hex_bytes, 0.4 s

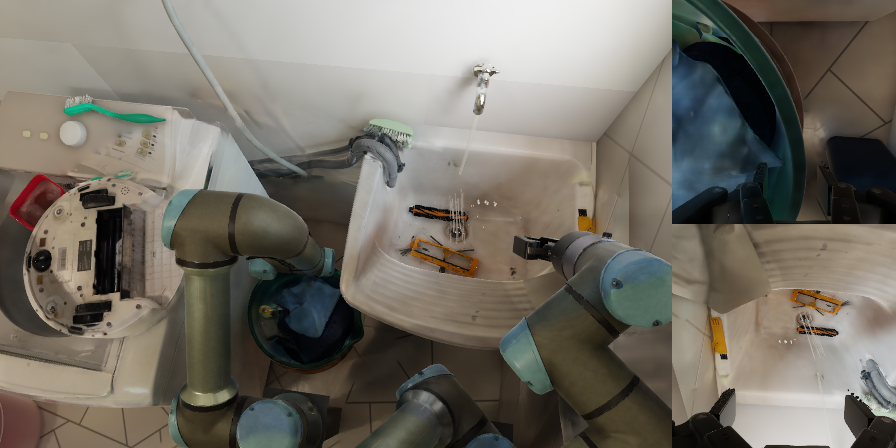R 278 781 253, 6 88 46, -99 -1 13, 88. L -241 1440 432, 24 96 -13, 18 9 98, 44. Camera 1929, -10 93 36, 99 11 0

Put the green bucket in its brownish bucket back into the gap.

8008008008008008000007FD80280D7F7801802FFD
